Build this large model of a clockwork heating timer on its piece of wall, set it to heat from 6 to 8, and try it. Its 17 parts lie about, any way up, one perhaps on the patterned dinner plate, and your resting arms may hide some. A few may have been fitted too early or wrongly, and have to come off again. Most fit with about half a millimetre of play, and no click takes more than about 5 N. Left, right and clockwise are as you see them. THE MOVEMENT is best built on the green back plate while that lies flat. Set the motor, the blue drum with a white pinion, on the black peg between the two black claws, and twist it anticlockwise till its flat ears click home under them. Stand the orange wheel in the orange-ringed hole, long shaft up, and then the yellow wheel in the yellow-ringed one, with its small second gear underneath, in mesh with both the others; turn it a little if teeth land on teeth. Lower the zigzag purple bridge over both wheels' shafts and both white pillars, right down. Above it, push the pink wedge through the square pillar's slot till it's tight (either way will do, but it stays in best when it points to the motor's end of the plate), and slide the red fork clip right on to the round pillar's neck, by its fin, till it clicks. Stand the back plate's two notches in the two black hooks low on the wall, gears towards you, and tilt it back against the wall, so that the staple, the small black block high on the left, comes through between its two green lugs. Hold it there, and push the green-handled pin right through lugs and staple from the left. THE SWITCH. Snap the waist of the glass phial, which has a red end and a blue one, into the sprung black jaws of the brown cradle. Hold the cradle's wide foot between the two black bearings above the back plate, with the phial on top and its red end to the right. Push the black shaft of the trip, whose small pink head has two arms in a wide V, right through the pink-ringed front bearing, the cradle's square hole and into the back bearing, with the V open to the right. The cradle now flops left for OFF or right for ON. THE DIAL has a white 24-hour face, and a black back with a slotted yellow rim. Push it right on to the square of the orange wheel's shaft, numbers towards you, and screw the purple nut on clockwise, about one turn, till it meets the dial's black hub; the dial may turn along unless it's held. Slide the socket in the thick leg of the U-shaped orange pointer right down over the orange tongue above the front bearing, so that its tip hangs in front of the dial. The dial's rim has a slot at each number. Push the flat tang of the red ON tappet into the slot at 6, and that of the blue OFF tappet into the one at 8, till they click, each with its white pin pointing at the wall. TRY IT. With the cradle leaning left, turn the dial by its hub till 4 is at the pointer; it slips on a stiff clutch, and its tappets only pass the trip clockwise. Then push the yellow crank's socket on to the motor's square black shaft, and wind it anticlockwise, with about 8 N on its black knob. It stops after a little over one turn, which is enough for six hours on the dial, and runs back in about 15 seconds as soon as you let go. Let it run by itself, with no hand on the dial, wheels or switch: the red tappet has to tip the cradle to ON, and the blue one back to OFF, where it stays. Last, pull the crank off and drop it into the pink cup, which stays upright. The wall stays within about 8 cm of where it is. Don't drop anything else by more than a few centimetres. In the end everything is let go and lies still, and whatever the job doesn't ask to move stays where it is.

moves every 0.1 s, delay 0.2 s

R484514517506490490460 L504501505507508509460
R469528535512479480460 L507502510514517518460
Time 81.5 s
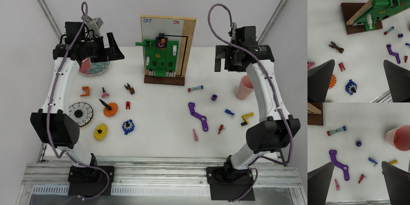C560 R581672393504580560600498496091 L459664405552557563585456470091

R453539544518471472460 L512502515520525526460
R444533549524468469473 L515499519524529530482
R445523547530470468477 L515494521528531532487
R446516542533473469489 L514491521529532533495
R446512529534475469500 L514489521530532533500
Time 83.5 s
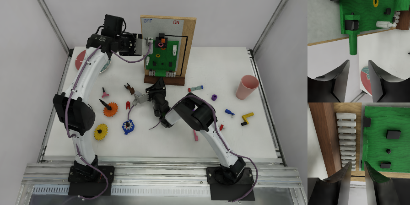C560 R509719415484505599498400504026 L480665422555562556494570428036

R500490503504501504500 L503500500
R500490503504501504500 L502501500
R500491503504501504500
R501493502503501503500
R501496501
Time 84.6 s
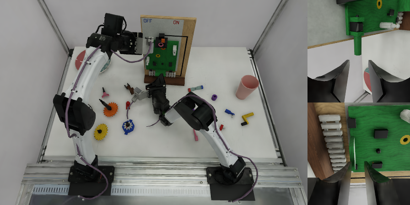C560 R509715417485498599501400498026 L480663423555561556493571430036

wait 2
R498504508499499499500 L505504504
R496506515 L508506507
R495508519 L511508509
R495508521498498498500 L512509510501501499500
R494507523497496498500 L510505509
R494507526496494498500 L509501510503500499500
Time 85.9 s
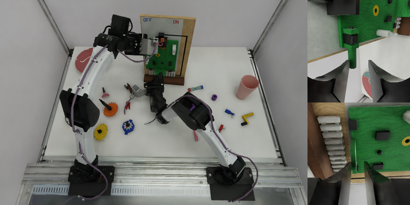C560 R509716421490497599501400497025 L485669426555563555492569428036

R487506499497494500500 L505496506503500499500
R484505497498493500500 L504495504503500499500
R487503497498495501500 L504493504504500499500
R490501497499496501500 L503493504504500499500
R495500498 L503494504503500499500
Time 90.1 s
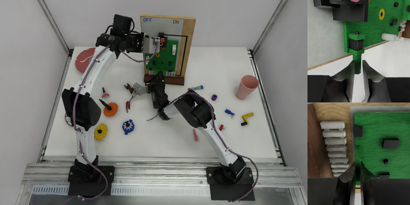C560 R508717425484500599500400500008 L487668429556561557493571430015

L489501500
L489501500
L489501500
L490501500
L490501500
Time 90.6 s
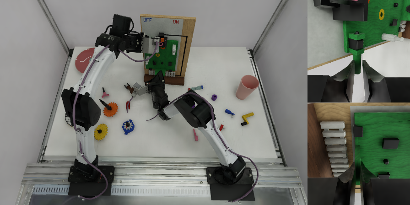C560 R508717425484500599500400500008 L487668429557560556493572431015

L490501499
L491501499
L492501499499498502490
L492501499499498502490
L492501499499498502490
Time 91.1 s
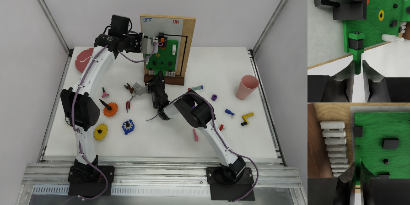C560 R508717425484500599500400500008 L486668429559559555492572431015

L493501499499498501490
hold
L511500497
L515499497500503499490
L513499497
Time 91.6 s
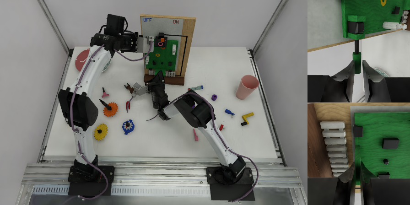C560 R508717425484500599500400500008 L480669430554561557494571430015

L512499498
L511499498
L511499498500503498490
L510499498500503498490
L508499499
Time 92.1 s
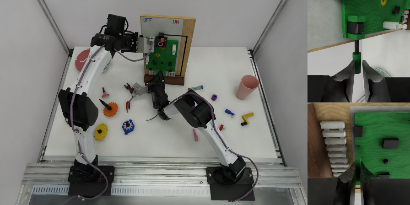C560 R508717425484500599500400500008 L480669429554561558493571430015

L507499499
L507499499
L507499499
L501499500
L495500501
L495499501
L491500501
L488500501
L485500502
L486500502
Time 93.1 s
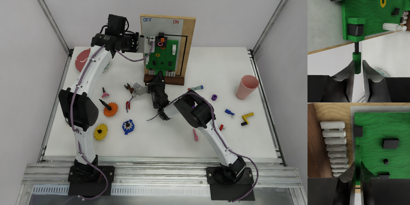C560 R508717425484500599500400500008 L481669429555561557493571430015

L484500502
L482500502
L480501502
L478501502
L478501502
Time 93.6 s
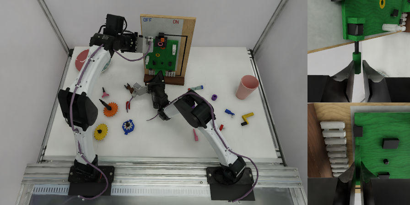C560 R508717425484500599500400500008 L481668429558560555493571430015

L479500502501498502490
L480500502501497502490
L480500502501497503490
L480500502501497503490
L480500502501497503490
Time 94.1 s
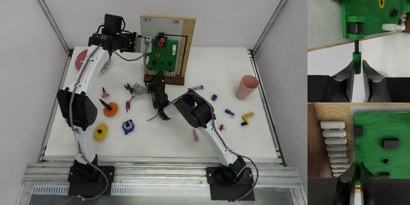C560 R508717425484500599500400500008 L480669429559560554492571430015

L481500502500496502490
L484500501500496502490
L490499501500497502490
L497496500
L501493500
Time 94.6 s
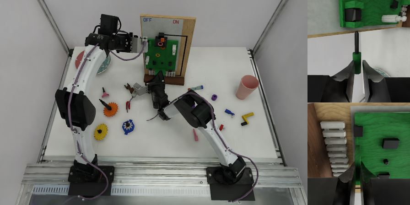C560 R508717425484500599500400500008 L475670430557561555493570429015

L502492500
L501493501
L501493501
L502494501
L502495501
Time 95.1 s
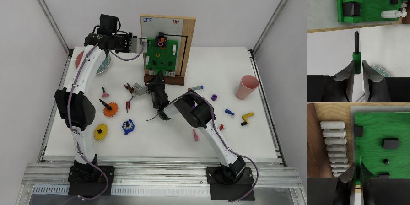C560 R508717425484500599500400500008 L474670430555562556493570429015

L502495501
L502496501
L502498501
hold
L502502500
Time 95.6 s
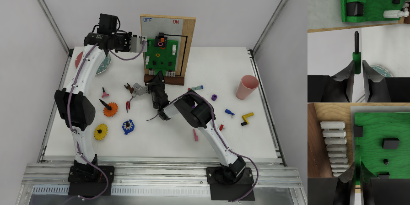C560 R508717425484500599500400500008 L474669430555561557493571430015

L502502500
L501502500
L501502500
L501502500
R500500500504500500492 L501502500
R500501499507500499492 L501502500
R500502499511500499492 L501502500
R501502499514500499492 L501502500
R501499500512500499492 L501502500
R500496499509500500492 L501502500
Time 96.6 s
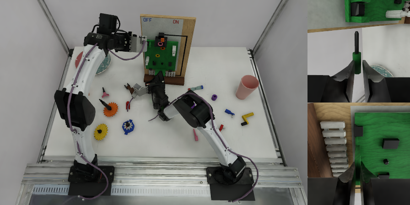C560 R508718425484496599499400496008 L474668430555561557493571430015

R500494499506500500492 L501502500
R500492499505500500492
R501492499505501500492
R500492499505501500492
R500492499505501500492
R501492499505501500492
R501492500505501500492
R501492500505500500492
R501492500505500500492
R500492499505500500492
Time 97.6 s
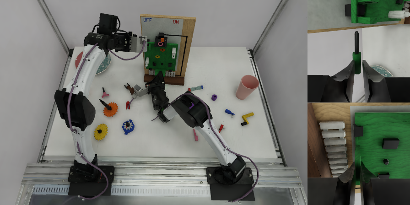C560 R508718425484491598498400491008 L474668430555561557493571430015

R500492499504500501492
R500492499503501501492
R501492499503501501492
R500492499503501501492
R501490501503501501492
R501487501503501501492
R501488501503501501492
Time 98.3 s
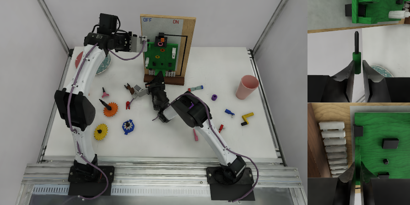C560 R508718425484490598498401489008 L474668430555561557493571430015

R501488501503500501492
R501488501503500501492
R500488501503500501492
R500488500503500501492
R499488500503500501492
R500488500
R500488500
R500486500
R500483500
R500483500
R500484500
R500484500
R500483500
R500484500
R500484500
R500484500
R500484500
R500488500
R500491500502500501492
R500493500501500501492
R500496500
R500499500500500500492
R500501500
R500501500502500500492
R500502500504500500492
R500502501507500500492
R500502500509500500492
R500500500508500500492
R500498500507499501492
R500496500506499502491
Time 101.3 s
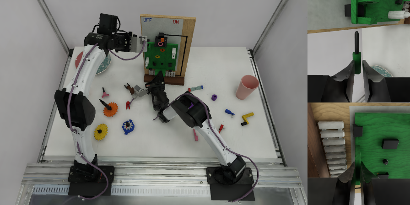C560 R508718425484487598496401487009 L474668430556561557493571430015

R500494500506499502491
R500494500506499502491
R500494500506499502491
R500494500506499502491
R500494500506499502491
R500494500506499502491
R500494500506499503491
R500493500505499503491
R500493499504499504491
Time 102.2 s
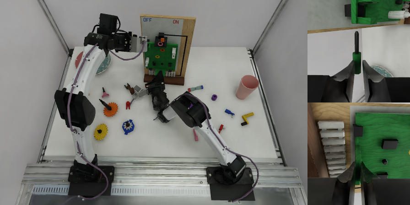C560 R508718425484487598494401486010 L474668430556561557493571430015

R500494500504498504490
R500494500504498504490
R500497500503499504490
R500500499502499503490
R500503500500499503490
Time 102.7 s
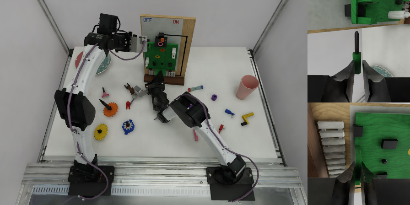C560 R508717425485485598494402484010 L474668430556561557493571430015

R500506500499500503490
R500506500499500503490
R500506500501500503490
R500507500503500502490
R500507500504500502490
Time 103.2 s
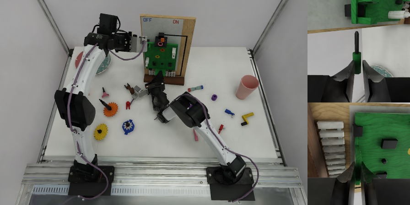C560 R508717425485484598494402483010 L474668430556561557493571430015

R500507500506499502490
R500500500500500500490
R500500500500500500490
hold
hold
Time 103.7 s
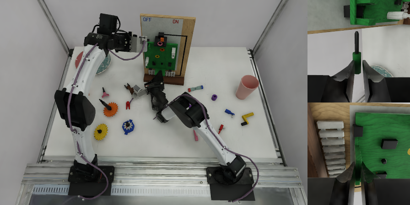C560 R508717426487484598493402483011 L474668430556561557493571430015

R500503498498498502490
R500504497496496503490
R500505496494495505490
R500507495492494506490
R500507495493494506490
R500508496494495505490
R500508496495497505490
R500508496496497505490
R500508496496497505490
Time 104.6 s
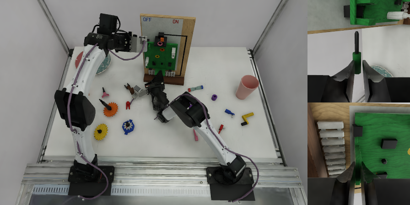C560 R508717425484484598494402483010 L474668430556561557493571430015

R500508496496497505490
R500508496496497505490
R500508496496498504490
R501507497496500503490
R503507499497501502491
R503508499497502502491
R503508499497502502492
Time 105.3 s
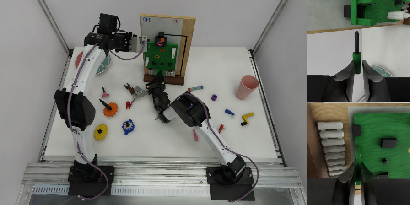C560 R508717425481484597497401483008 L474668430556561557493571430015

R503508499497502502492
R503508499497502502492
R502506500496502503492
R502505500496501504492
R502504500495501505492
R501503500495502505492
R501504501495502504492
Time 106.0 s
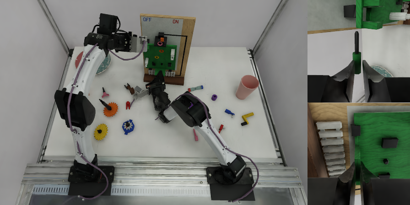C560 R508717425481484597497401483008 L474668430556561557493571430015

R501506501495502503492
R499509501495501501492
R498509501495501500492
R498509501495501500492
R498509501496501500492
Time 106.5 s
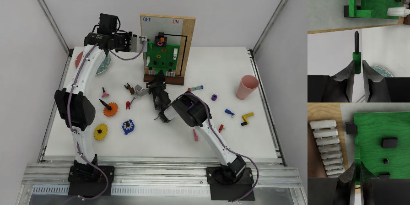C560 R509716425482484597502401484008 L474668430556561557493571430015

R498509501496501499492
R498508501496501499492
R498508501496500500492
R498508501497500499492
R498508501
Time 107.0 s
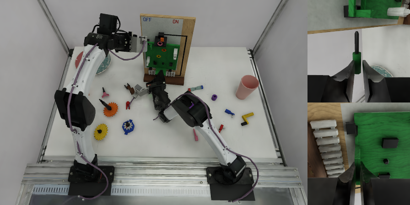C560 R509716425483485597502401486008 L474668430556561557493571430015

R500505501
R500504501
R500503501
R500503501
R500503501
R500503501
R500503501
R500503501
R500503501
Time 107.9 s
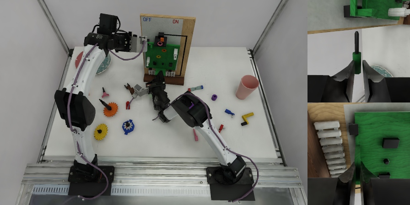C560 R509717425483487598503401487008 L474668430556561557493571430015

R500503500
R500503500
R500502500
R500502500
R501502500
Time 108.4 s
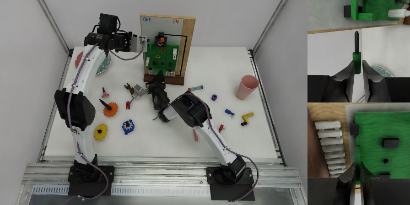C560 R509717425483488598501401487008 L474668430556561557493571430015

R501500500
R501497500
R501497500
R501497500
R501497500
R501497500
R501497500
R501497500
R501497500
R501497500
R500498500
R500498500
R500498500
R500498500
R500498500
R500498500
R500498500
R500498500
R500498500
R500498500
hold
R500498500
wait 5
R501501499501499499492
R501503498501497497492
R501500498501497498492
R499497497501497498492
R499497497
R500497498
R501497498
R500497498
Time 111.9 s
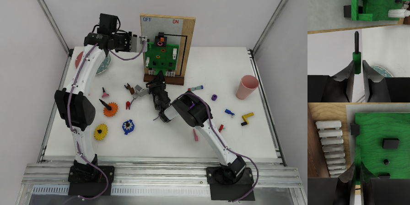C560 R509717425481488597500401488008 L474668430556561557493571430015

R500497498
R500497498
R501497498
R500497499
R500498499
R500498499
R500498499
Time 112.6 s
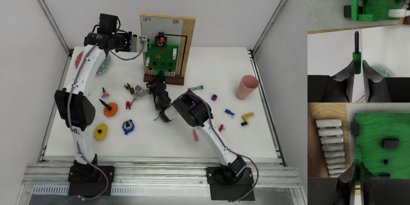C560 R509717425481489597499401488008 L474668430556561557493571430015

R500496500
R500494500
R500494500
R500494500
R500494497
R500495494
R499495492500500501492
R498496490
R500500500500500500492
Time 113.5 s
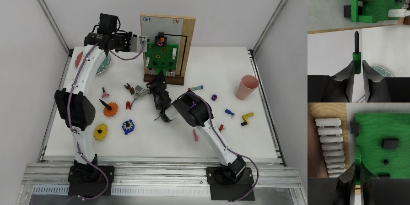C560 R509716425480489597497401488008 L474668430556561557493571430015

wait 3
R498498500
R497496500501499501492
R495494501
R494493501
R495493501
R495493501
R495493501
R495493501
R495493501
R496493501
R496494501
R497496501
R498496501
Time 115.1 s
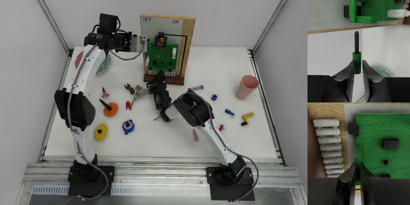C560 R509716425479489597497401488008 L474668430556561557493571430015

R498496501
R499496501
R499497501
R499497498
R499497495
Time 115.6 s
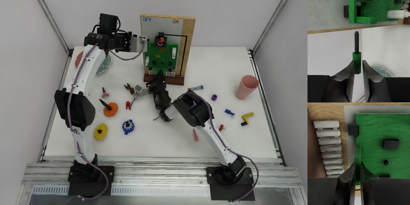C560 R508716425479489597498401488008 L474668430556561557493571430015

R499497493
R499497490
R499498488500499500492
R499498486
R498498484499499501492
R500500500500500500492
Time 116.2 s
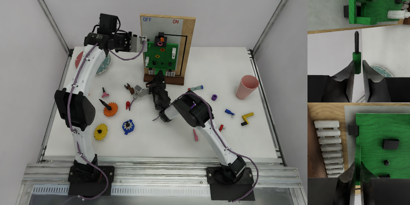C560 R508716424480490597497401490008 L474668430556561557493571430015

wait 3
R500501499502499500492
R501502499503499501492
R500502496503499501492
R500502493503499501492
R500502491503499501492
R499502488
R499503486
R499502483502499501492
R499502483
R499503481
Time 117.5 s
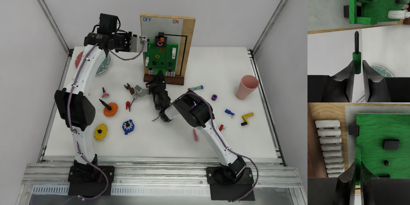C560 R508716424480491597497400491008 L474669430556561557493571430015

R502502484500499500492
R503503485
R504503485
R505502486499501500492
R505502487
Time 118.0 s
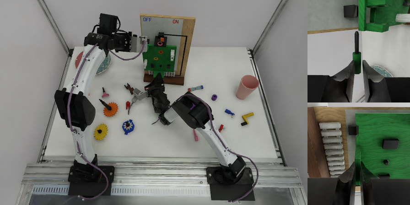C560 R506716420478491597498400490008 L474669430556561557493571430015

R504502486499501501492
R504502485
R505502486
R505502486499500500492
R505502486
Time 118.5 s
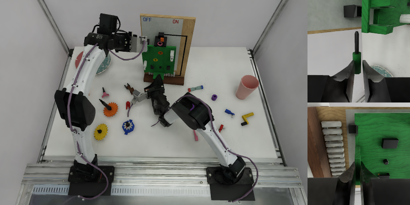C560 R506716417478492597498400492008 L474669430556561557493571430015

R505502487499500500492
R505502489
R506502491
R506502493
R507502494
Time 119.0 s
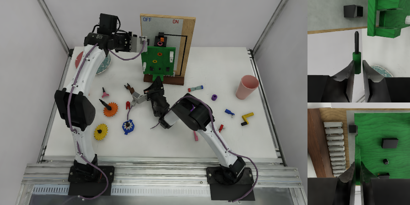C560 R505715414477494597498400493008 L474669430556561557493571430015

R506502494
R506502494
R506502495
R505503496
R505510499
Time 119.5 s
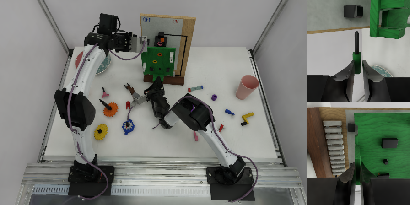C560 R505713413477491597499400491008 L474669430556561557493571430015

R504514500496501498492
R502515501496501497492
R501513501496501498492
R500512502497500498492
R500512502497500498492
